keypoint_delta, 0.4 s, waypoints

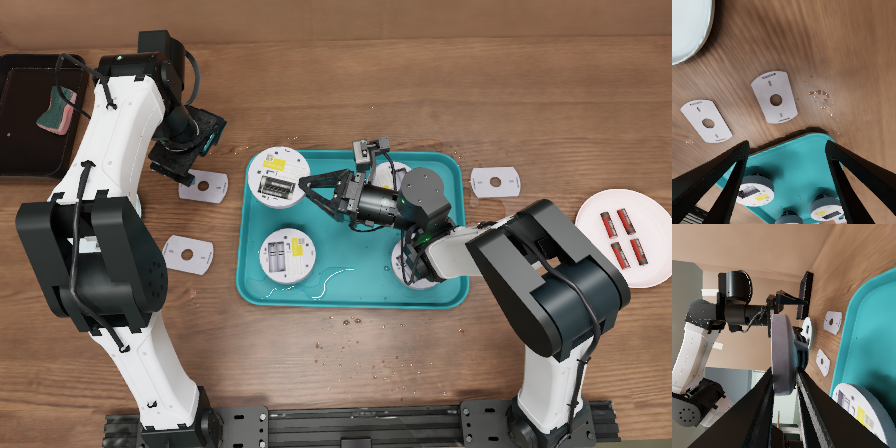R -53 660 291, -97 2 26, 5 99 11, 23. L -238 706 361, 2 100 6, 43 -6 90, 77. Camera 809, -1 94 33, 100 1 0

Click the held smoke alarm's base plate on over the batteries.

R500500500501523502499477498 L504555500471508496520494470
